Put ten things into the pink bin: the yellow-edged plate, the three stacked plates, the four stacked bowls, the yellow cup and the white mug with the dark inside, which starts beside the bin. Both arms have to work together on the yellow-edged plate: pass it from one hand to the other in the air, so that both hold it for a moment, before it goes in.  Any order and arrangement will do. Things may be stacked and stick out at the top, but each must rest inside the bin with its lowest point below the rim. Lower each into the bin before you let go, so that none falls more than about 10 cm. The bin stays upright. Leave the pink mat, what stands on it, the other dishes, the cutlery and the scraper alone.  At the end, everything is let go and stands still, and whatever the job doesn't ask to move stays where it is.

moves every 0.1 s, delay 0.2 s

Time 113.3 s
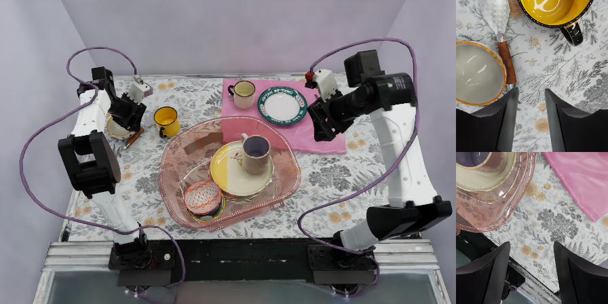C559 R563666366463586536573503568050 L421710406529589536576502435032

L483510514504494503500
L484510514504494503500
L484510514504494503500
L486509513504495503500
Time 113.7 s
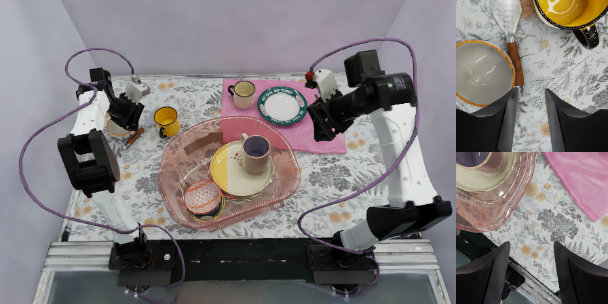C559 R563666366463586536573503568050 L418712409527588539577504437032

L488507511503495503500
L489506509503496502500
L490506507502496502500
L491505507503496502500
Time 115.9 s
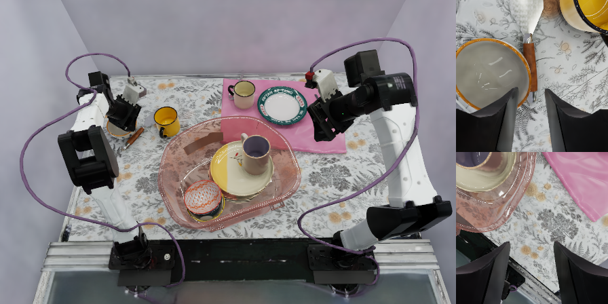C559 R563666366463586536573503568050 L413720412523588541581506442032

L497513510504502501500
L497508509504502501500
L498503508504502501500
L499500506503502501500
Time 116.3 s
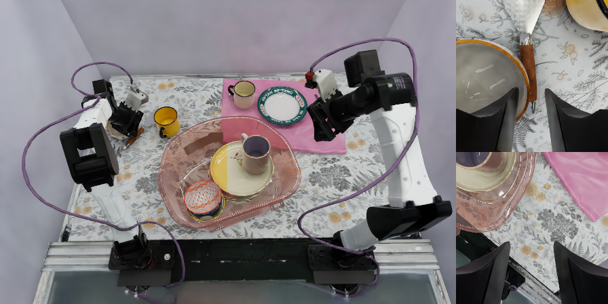C559 R563666366463586536573503568050 L412727412523589540581505442032

L500499505503502501500
L500498505503502501500
L500499504502502501484
L500498504502502501484
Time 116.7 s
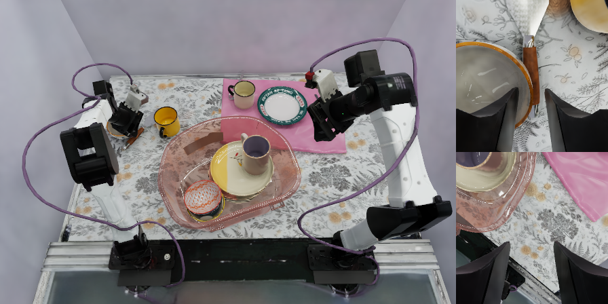C559 R563666366463586536573503568050 L412728413522588541581506442032

L500498503502502501488
L500498503
L501498502
hold
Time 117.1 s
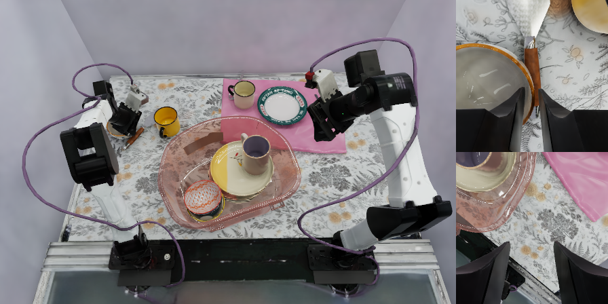C559 R563666366463586536573503568050 L412728414522588542581508442016

L501499500500500499484
L501499500500500499484
L501499500500500499490
L501500497499499499495
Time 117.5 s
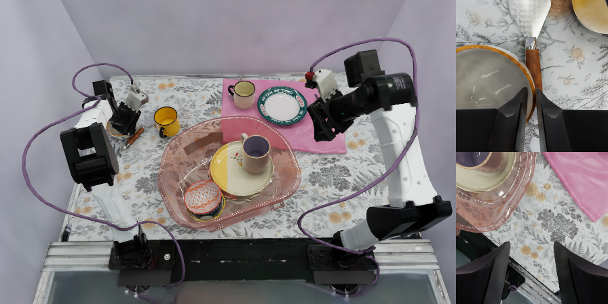C559 R563666366463586536573503568050 L412728415522587544580509441006

L502500496498499499495
L501500497498499499495
L501500497
L501500497
L501491497
L501482497
L501469498
L500457501
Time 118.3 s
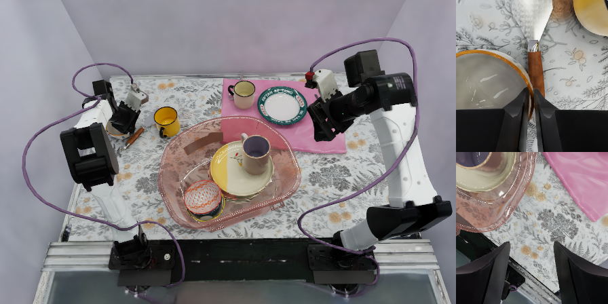C559 R563666366463586536573503568050 L412728414523588542580508440005

L498460507504500501495
L497466511507500502495
L497477510507500502495
L498480509506500502495
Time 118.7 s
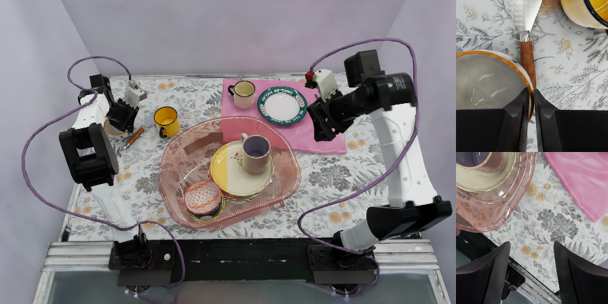C559 R563666366463586536573503568050 L412722412524590538581503441005

L497480512508501503495
L496479513508501503495
L496479514509501503495
L496480513508501503495
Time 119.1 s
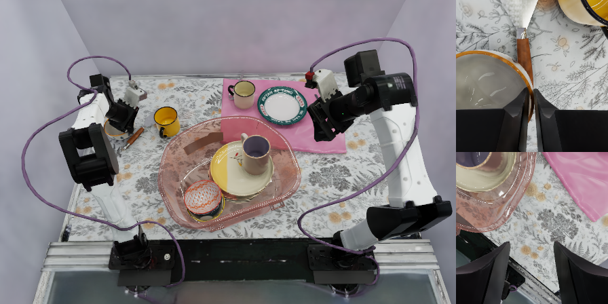C559 R563666366463586536573503568050 L413722411524590536581502441005

L497484510507501502495
L498489507505501502495
L499496505503501501495
L499501502
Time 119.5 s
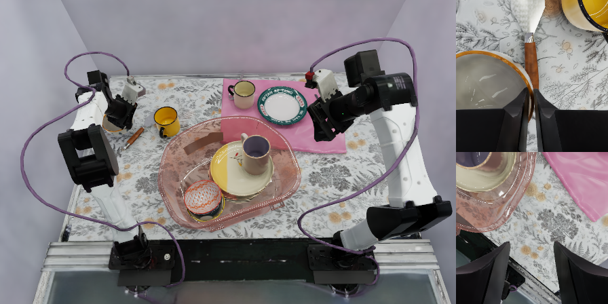C559 R563666366463586536573503568050 L412718413523588541581506441005

L500503501
L500503500
L500503500
L500503500
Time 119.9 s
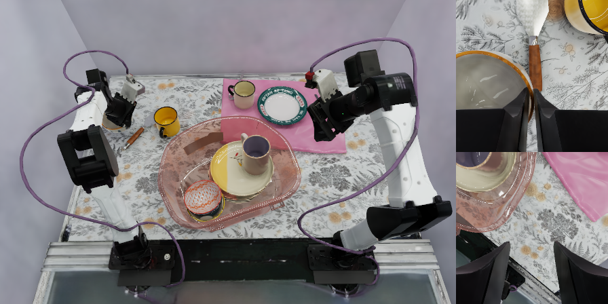C559 R563666366463586536573503568050 L412716414523588543581508441005

L500503499
L501503499
L501503499
L501503499
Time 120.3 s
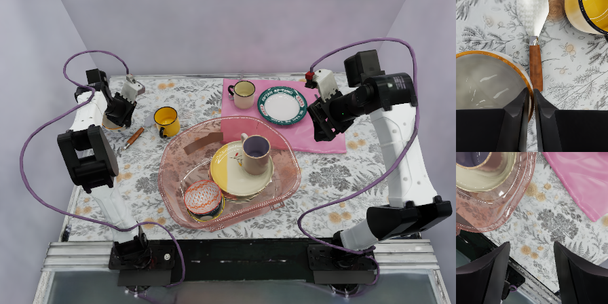C559 R563666366463586536573503568050 L412716414523587543580508441005

L501503499
L500503499
L501503499
L501503499
L501503499
L511494490499498500495
L521485480499497501495
L534474466500495502495
L544461457500493503495
L547454454501492504495
L544455454501490504495
L536469454497489503495
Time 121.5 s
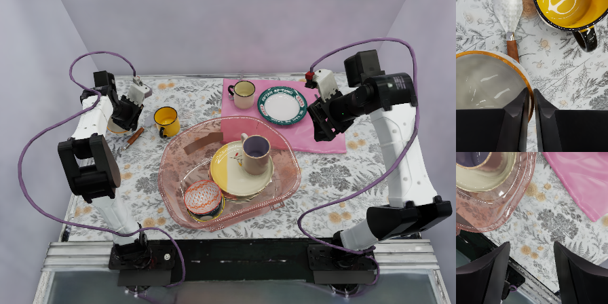C559 R563666366463586536573503568050 L422709406522587544580509441005

L528481455494488503495
L523488458493488503495
L513497467493489503495
L514495467494490503495
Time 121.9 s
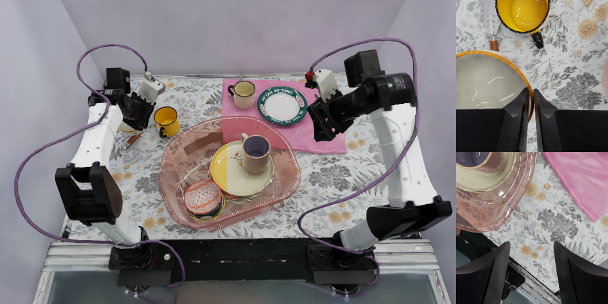C559 R563666366463586536573503568050 L436695396519585549582514445005

L515492467495490503495
L520488464495490504495
L515491469495491503495
L514491469495490504495
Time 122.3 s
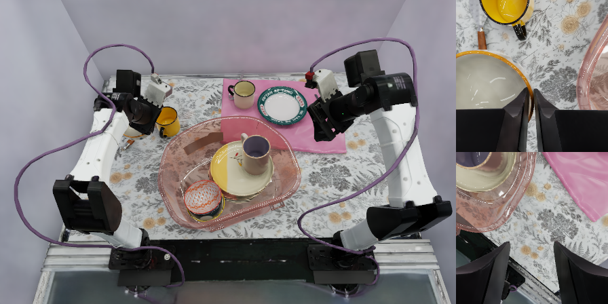C559 R563666366463586536573503568050 L443691388516586549584514448005

L514490469496489504495
L518486467497489505495
L514485473499491504495
L514485474500490503495
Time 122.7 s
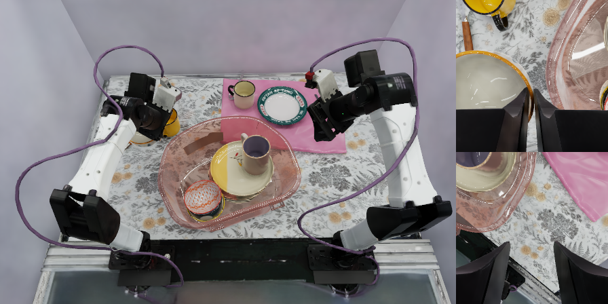C559 R563666366463586536573503568050 L451688380514587546586512450005

L514487474500488504495
L519489470500488505495
L515490476500490504495
L513493476501489503495
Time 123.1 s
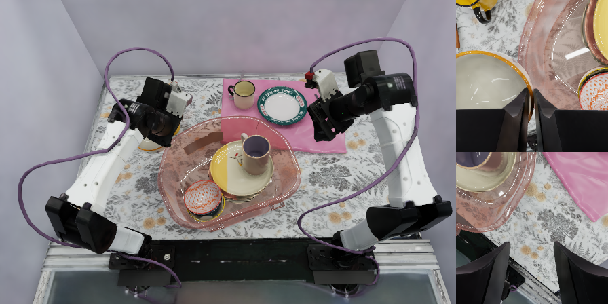C559 R563666366463586536573503568050 L459684372513588546587512452005

L512496476501487503495
L517498472501487504495
L513499477501489504495
L511503478501488504495
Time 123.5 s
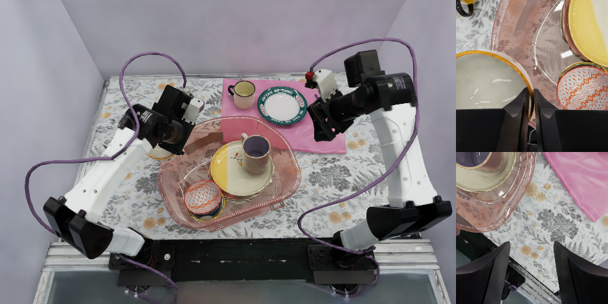C559 R563666366463586536573503568050 L468683364512588546588512454005

L511506479501487504495
L516509475501487504495
L511510479501489504495
L509515481501488505495
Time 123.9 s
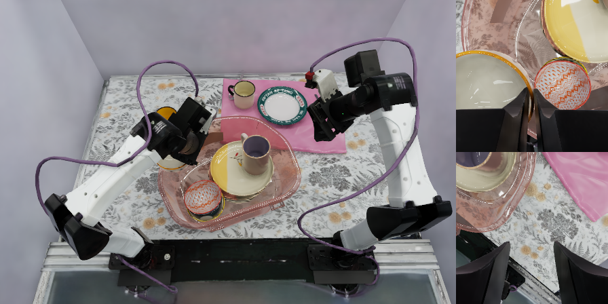C559 R563666366463586536573503568050 L477683356513588546589510456005

L508521482501487506495
L513526478500487507495
L509524483500489507495
L508529487501488507495
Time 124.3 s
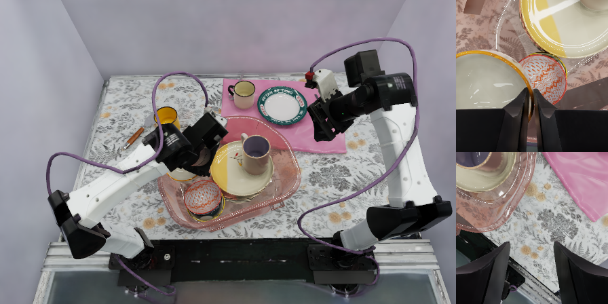C559 R563666366463586536573503568050 L485684348514588546591507460005

L506533488502488507495
L510537487503489506495
L508530491503491506495
L503530499504491505495
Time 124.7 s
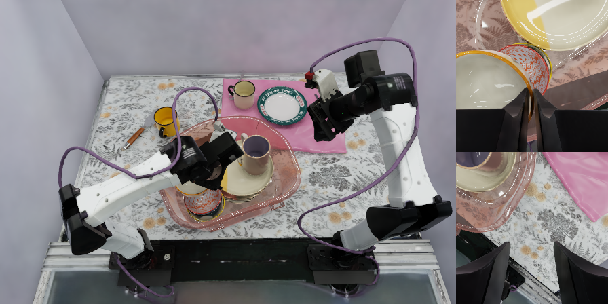C559 R563666366463586536573503568050 L492692339511589544593506463005

L497530505505491505495
L494532506505493506495
L493530505505494506495
L494521506506495506495
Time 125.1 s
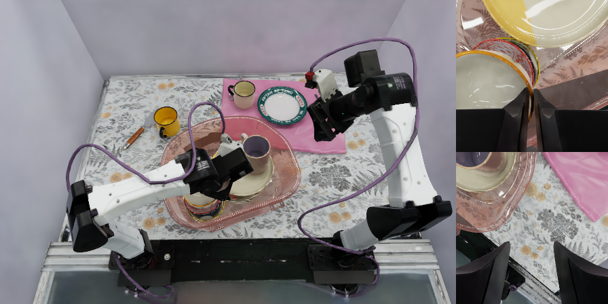C559 R563666366463586536573503568050 L495698337511590543594505466005

L493519507506495506495
L491517508506495506495
L489519508505496507495
L490519506504496507495
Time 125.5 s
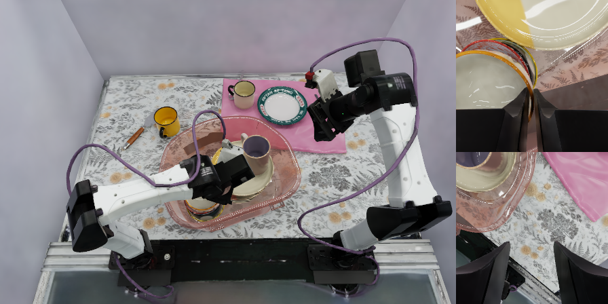C559 R563666366463586536573503568050 L496703337511589544594505468005

L490518506504496506495
L491518506504496506495
L490517505504496506495
L490514505504496506495
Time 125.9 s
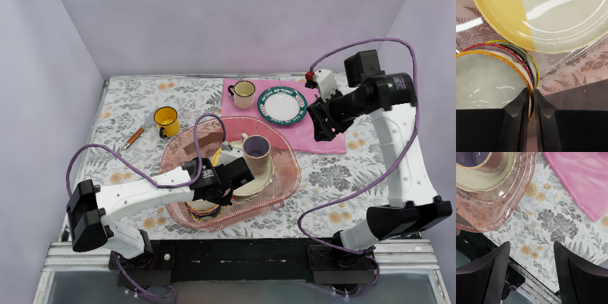C559 R563666366463586536573503568050 L496707337510589545595505468005

L490511505504496506495
L491509505504496506495
L491509505504496506495
L491509505504496506495
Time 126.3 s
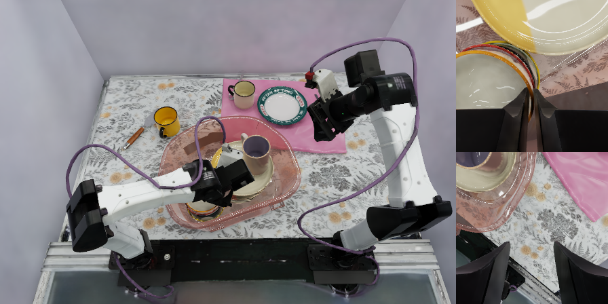C559 R563666366463586536573503568050 L495708337510589545595505468005

L491508505503497506495
L492507504502498506495
L492505502501499505495
L492504501501499505495
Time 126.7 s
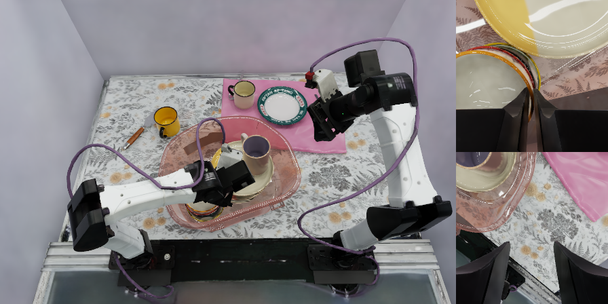C559 R563666366463586536573503568050 L495709338508588547595507470005

L492503500500500504495
L492503500500500504495
L493502499499500503495
L493502499499501503495
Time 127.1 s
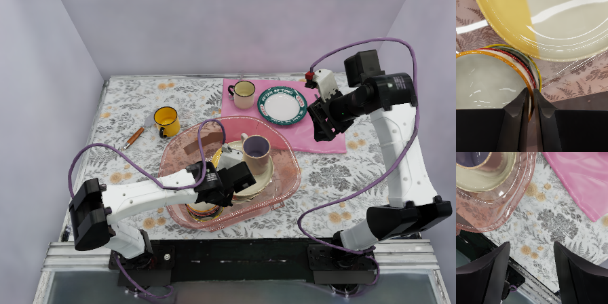C559 R563666366463586536573503568050 L495709338507587548596508472005

L494502499499501503495
L495502499499501503495
L496502498
L497502498
L497502499
L497501499
L497502499
L497501499
L497501499
L497501499500500501515
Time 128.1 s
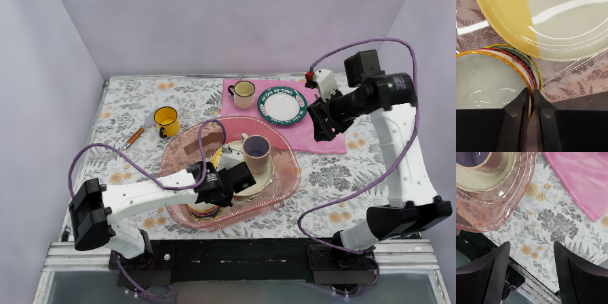C559 R563666366463586536573503568050 L495709338506587549595509471005

L497501499500500501515
L498501499500500501514
L502500498
L503501498
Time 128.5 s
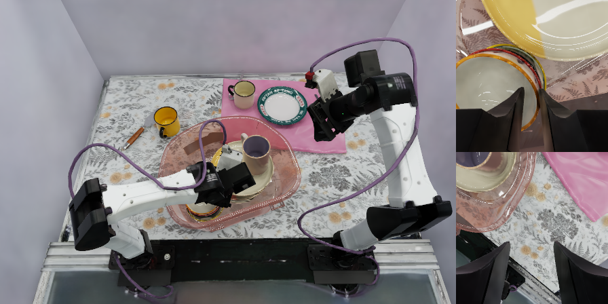C559 R563666366463586536573503568050 L493710339504587549595512470019

L503501498
L503500498
L504485499
L505470499
L495456513499497497500
L488445527500496495500
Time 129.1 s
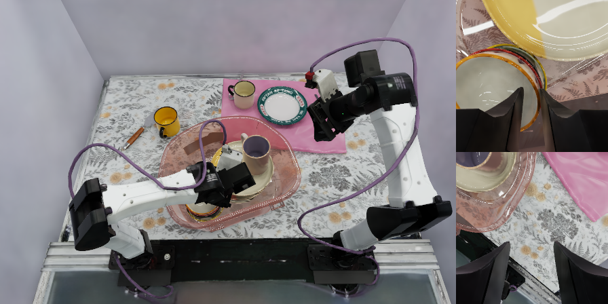C559 R563666366463586536573503568050 L493709339503587549595513470020

L483450539502495492514
L480460541503496491514
L482468538503498490511
L497471527504501488500
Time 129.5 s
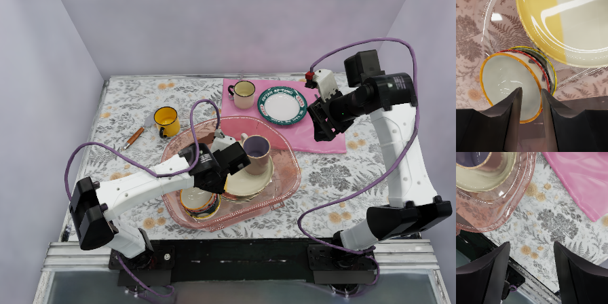C559 R563666366463586536573503568050 L484700348494588547596519477033

L500471530505501487500
L501471534506501485500
L496470542507499484500
L501471537508499484500
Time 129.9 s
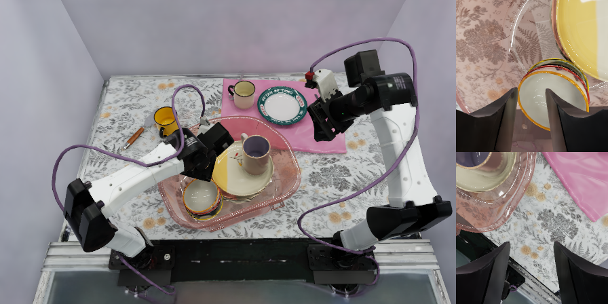C559 R563666366463586536573503568050 L477699354491589544596520479034

L505470540510500484500
L506470543511501484500
L501470551512500484500
L504473546512499485500
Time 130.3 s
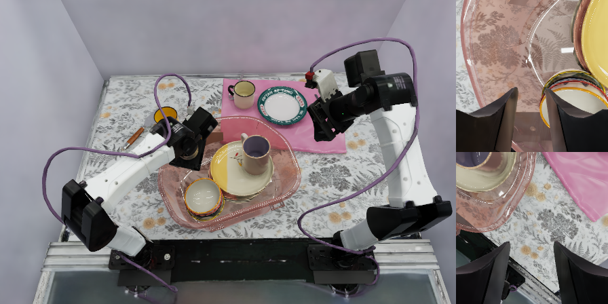C559 R563666366463586536573503568050 L469697361490590542597519483034

L504475547512500486500
L504475549512501486500
L498473556513500486500
L501473551514500487500
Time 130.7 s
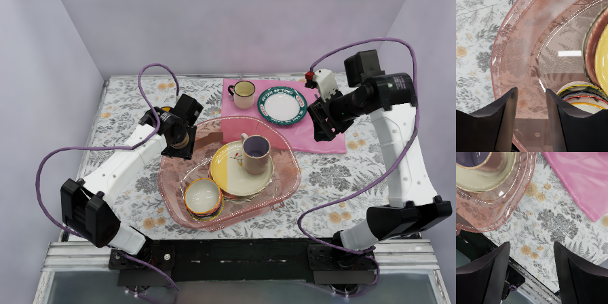C559 R563666366463586536573503568050 L463696369491591541598516487034

L501475551514500487500
L501476552515501487500
L495476560515499487500
L498476553515499488500
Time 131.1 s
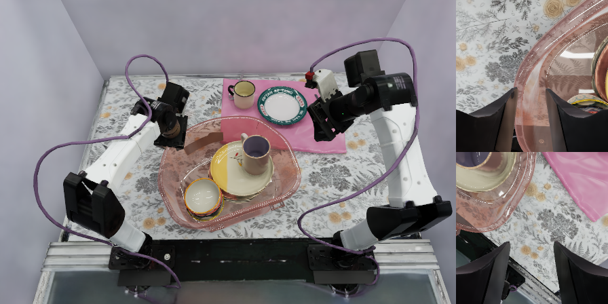C559 R563666366463586536573503568050 L457696378491591541599514490034

L499478554516500489500
L495482559518499491500
L487486569519497492500
L487485569520496494500
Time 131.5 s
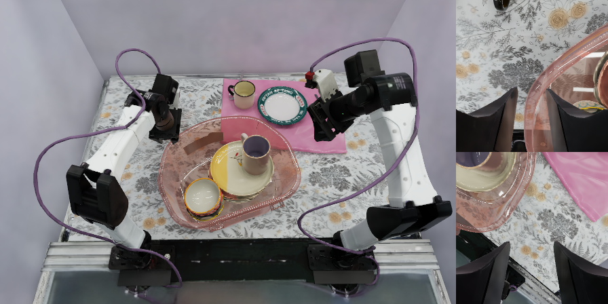C559 R563666366463586536573503568050 L453697383495593538599509491034

L480491577522494496500
L481491571523494499500
L478497570521493499500
L485493561519496497500
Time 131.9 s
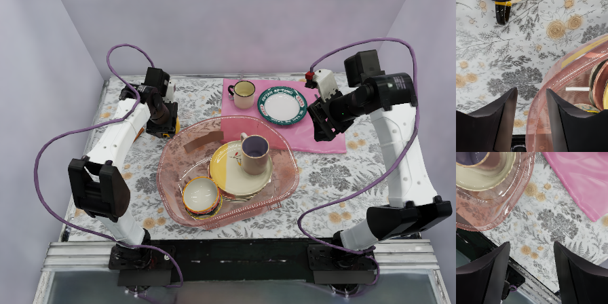C559 R563666366463586536573503568050 L449699391499592538600504494035

L493485553518498495500
L490488555518498495500
L488487558518497494500
L488485562520498494500
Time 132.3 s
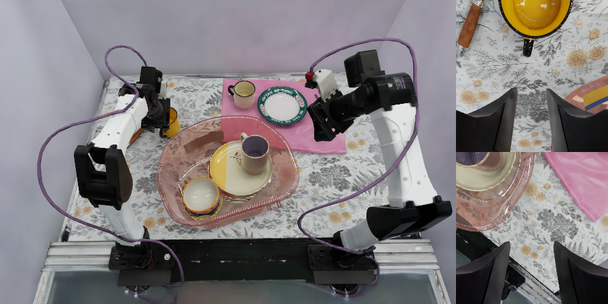C559 R563666366463586536573503568050 L442706401493592540600507500035

L491482560520498494500
L494480555519499494500
L498477551519500494500
L499475549519500494500
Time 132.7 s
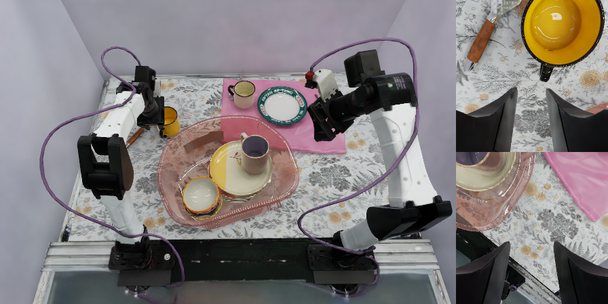C559 R563666366463586536573503568050 L436712408491591540600508504035

L500475546519500494500
L500475544518500494500
L501474543518501494500
L502473543518501495500
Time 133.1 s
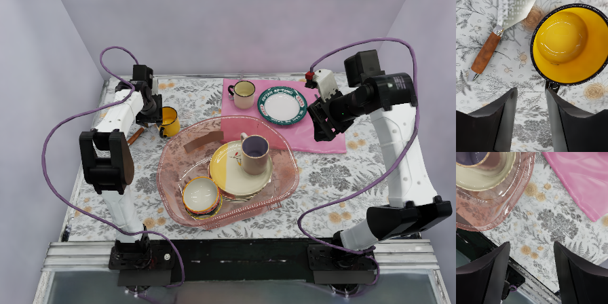C559 R563666366463586536573503568050 L434714412490591541600508506035

L502473542518501495500
L502473542518500495500
L503472540518500495500
L504471538518500495500
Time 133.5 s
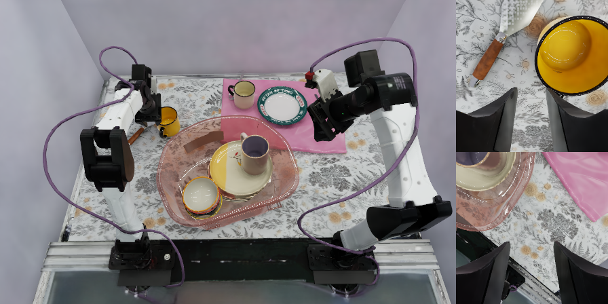C559 R563666366463586536573503568050 L432716415490591541600508506035

L505471537518501494500
L506470536518501494500
L506470536518501495500
L506470536518501495500
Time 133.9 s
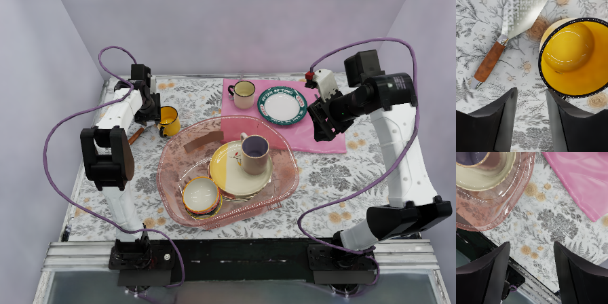C559 R563666366463586536573503568050 L432716415490591541599508507035

L506472534517501495500
L504478527513500496500
L502487517509500498500
L501493509505499499500
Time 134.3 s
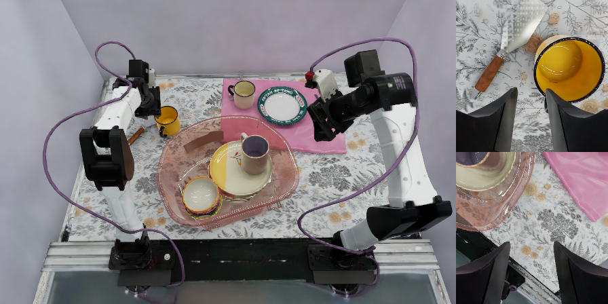C559 R563666366463586536573503568050 L433711421494587550600504506035

L500498503
hold
L500501498
L500501497
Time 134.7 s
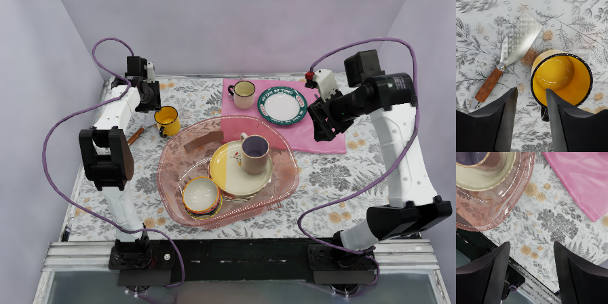C559 R563666366463586536573503568050 L433709425495583555600502506035

L499501497
L499501497
L499501497
L499501497
L500501497
L500501497
L500501497
L500501497
L500501497
L500501497
L501501497
L500501498
hold
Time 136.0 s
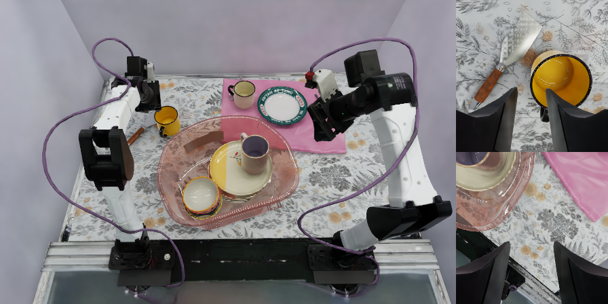C559 R563666366463586536573503568050 L433709425495583555600501507035

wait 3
L500506501
L500513503
L499523503
L499528506
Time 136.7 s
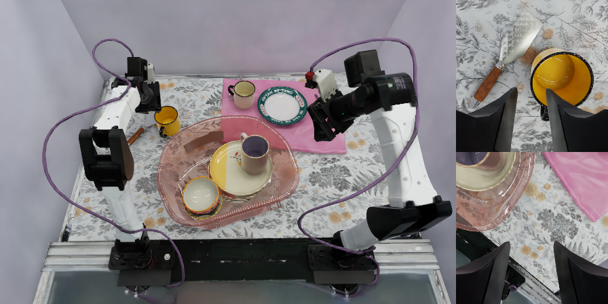C559 R563666366463586536573503568050 L433710424495584554600501507035

L500527509503500500500
L499524511504500500500
L499515514505500500500
L499514513504500500500
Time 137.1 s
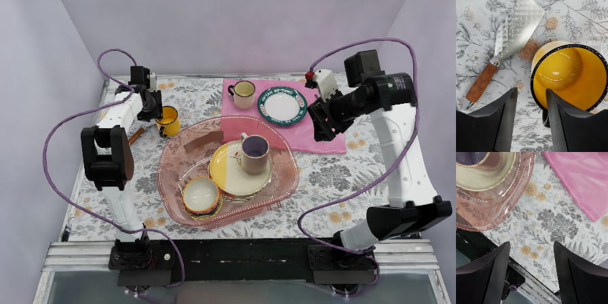C559 R563666366463586536573503568050 L433718422495586551600502507035

L499511511
L499510509
L499510508501500500481
L499510507501500500481
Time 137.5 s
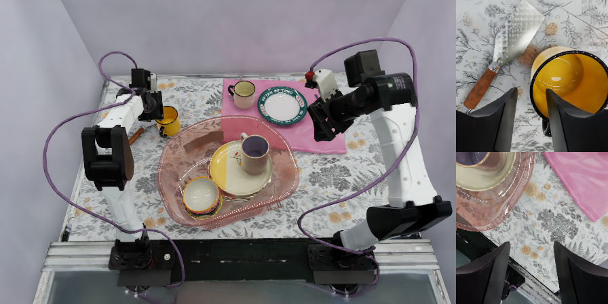C559 R563666366463586536573503568050 L433720423495584554600501507035

L499510506501500500486
L499510506
L499510505
L499508504
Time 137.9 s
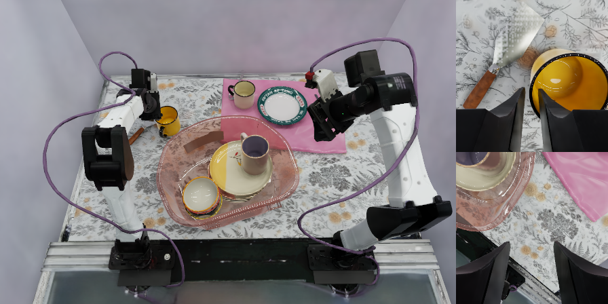C559 R563666366463586536573503568050 L433720424495583555600501507016

L499504502499500500484
L499500501500500500484
L499498500500500500491
L499498499500500500494
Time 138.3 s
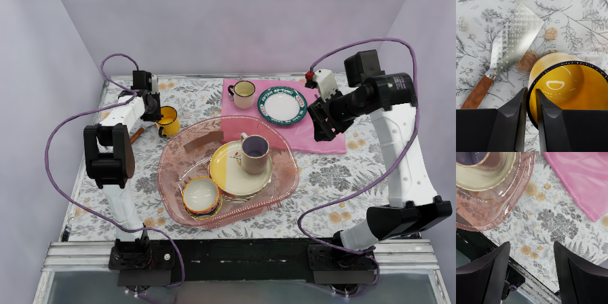C559 R563666366463586536573503568050 L434723425496583555600501506008

L499499499500500500494
L500499499500500500494
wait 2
L500490499
L500481499
L500468499
L500454500
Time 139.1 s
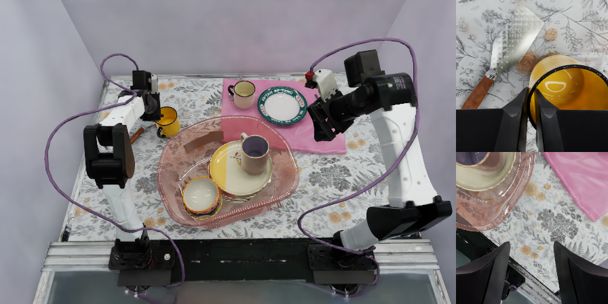C559 R563666366463586536573503568050 L434723425496584555600501506006

L501455505
L501462508505500500494
L501474506504501500494
L501480503503501500494
